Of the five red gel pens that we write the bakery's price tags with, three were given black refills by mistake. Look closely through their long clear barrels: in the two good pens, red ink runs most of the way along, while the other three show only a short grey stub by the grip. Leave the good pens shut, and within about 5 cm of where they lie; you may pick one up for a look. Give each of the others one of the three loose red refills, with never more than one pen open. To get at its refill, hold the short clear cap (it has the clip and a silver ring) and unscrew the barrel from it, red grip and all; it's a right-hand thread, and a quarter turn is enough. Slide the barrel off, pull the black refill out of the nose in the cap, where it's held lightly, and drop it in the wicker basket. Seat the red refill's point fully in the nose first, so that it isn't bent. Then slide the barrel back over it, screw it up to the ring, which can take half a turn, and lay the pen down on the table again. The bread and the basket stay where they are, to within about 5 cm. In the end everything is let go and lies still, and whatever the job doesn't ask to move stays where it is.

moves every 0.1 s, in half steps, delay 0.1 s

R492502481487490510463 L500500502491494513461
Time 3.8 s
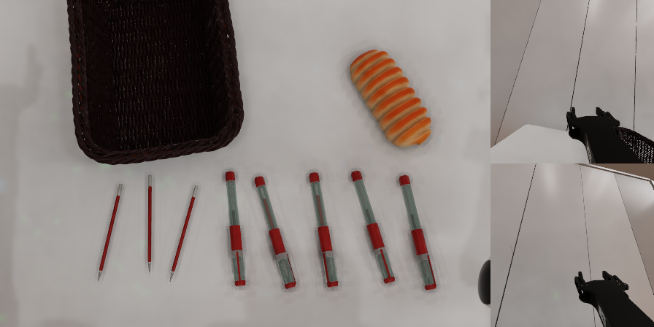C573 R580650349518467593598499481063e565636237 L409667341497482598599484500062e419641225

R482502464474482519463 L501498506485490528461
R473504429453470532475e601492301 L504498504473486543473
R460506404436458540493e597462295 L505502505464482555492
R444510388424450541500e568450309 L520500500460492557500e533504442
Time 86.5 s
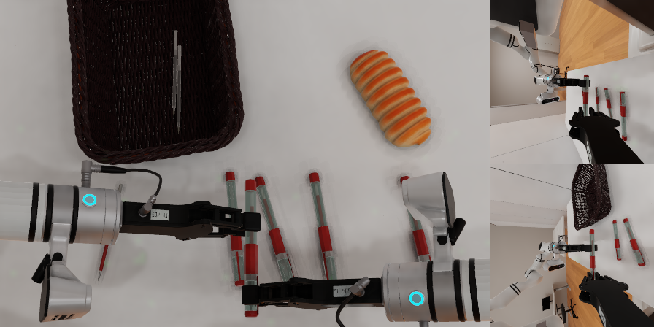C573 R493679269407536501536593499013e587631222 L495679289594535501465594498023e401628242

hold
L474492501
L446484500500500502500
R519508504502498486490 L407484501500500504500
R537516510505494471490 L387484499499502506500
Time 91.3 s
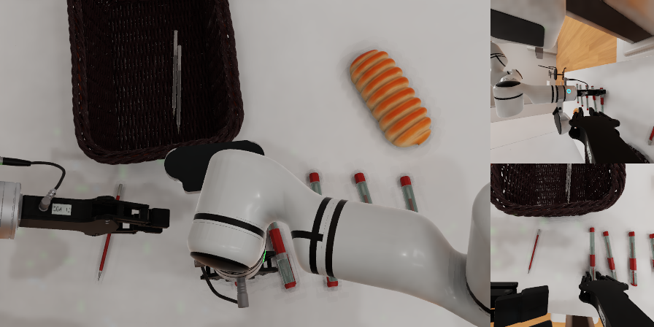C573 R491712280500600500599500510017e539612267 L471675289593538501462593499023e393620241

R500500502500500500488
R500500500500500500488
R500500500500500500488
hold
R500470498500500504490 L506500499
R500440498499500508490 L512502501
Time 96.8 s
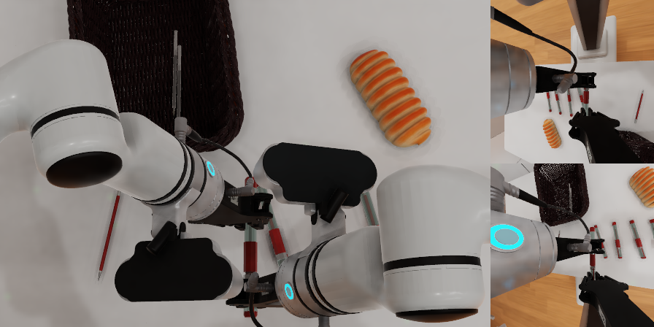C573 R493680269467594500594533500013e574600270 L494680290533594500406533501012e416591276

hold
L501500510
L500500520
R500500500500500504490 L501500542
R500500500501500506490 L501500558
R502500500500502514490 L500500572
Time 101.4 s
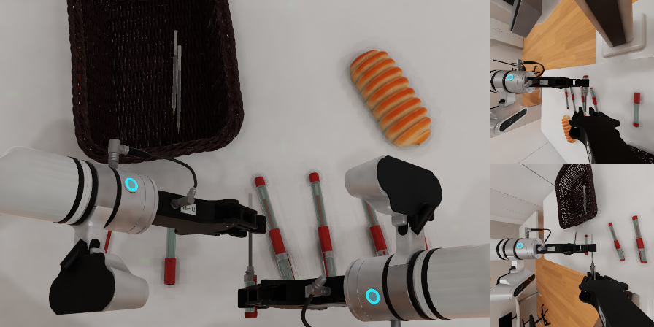C573 R493680269429571501571571500013e598609246 L495680288570571500429570500022e395609256

hold
hold
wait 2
L500500500498498500477
L498502498496496498477
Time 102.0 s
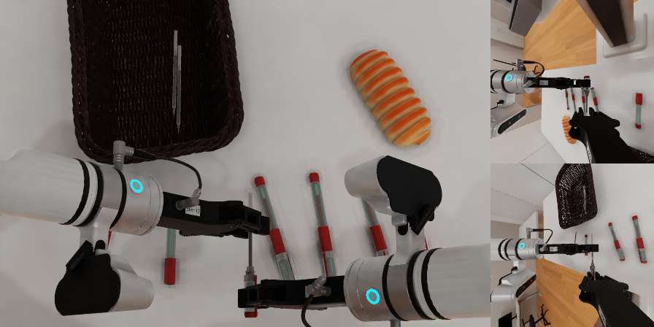C573 R493680269429571501571571500013e598609246 L495680288571571500429571500017e396610256

L498502498496498498488
hold
hold
hold
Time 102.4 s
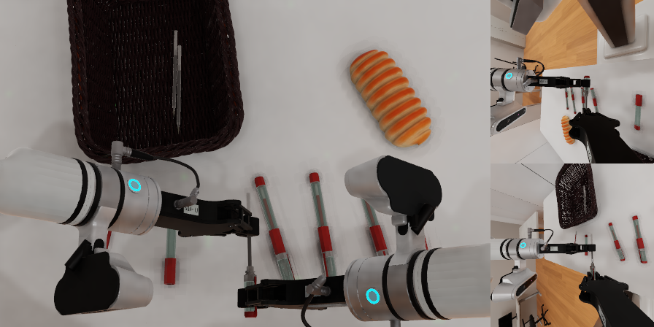C573 R493680269429571501571571500013e598609246 L495681288571571500429571498003e396610256

L500500520
L499500542
L500500564
L500500568
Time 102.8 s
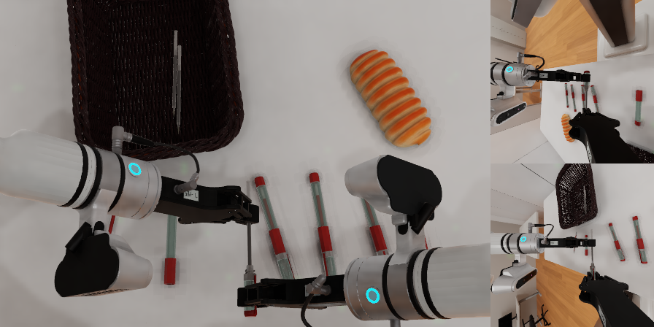C573 R493680269429570501570571500013e598609246 L495681293571570499430571498003e398610258

L491498576503498508498
L484496586506498513498
L462488603516496530498
L442484609523492546498
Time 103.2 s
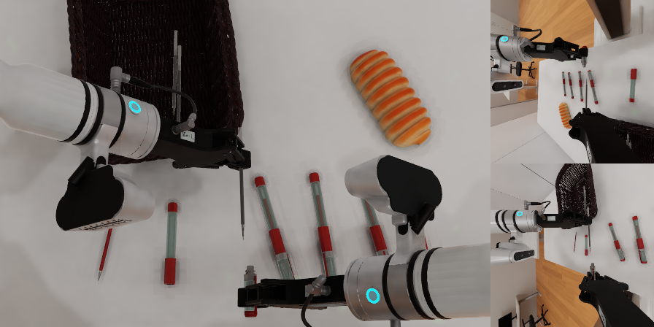C573 R493680269429571501571571500013e598609246 L492681310565576503424565498003e406606266

L427486615531494555498
L423494616531494557498
L429506611528494553498
L436516602526496549498
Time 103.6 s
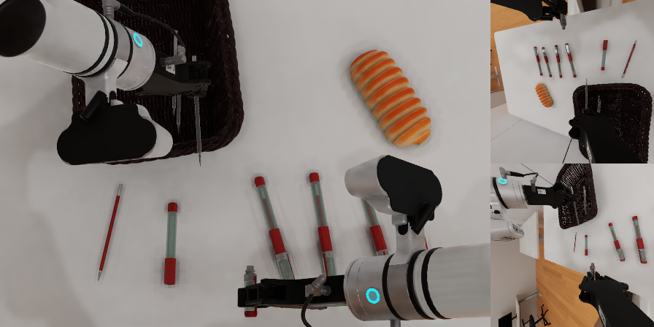C573 R493680269429571501571571500013e598609246 L477680332532592521406533502003e415593275

L456520572517498538498
L472514550511498527498
L487508526505498511498
L497502508
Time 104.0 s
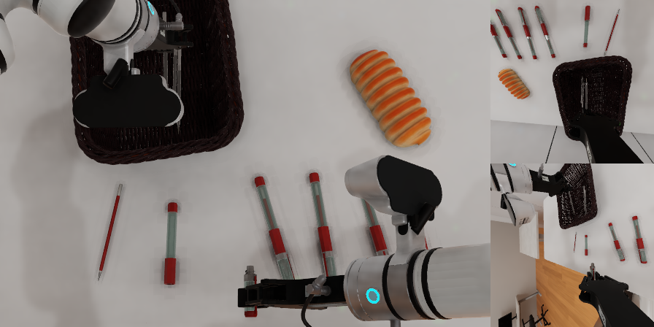C573 R493680269429571501571571500013e598609246 L468684345509594532400509502003e428591279

hold
hold
hold
L502498500502500500514
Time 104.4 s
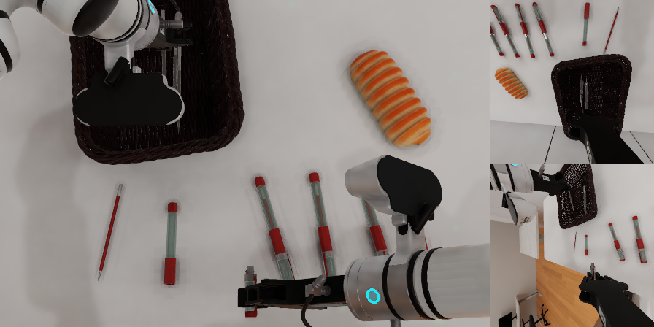C573 R493680269429571501571571500013e598609246 L467684346509594533400508502003e428591279

L502498500502500500514
L487496479496502502511
L475494457491504505500
L465490422485506506500
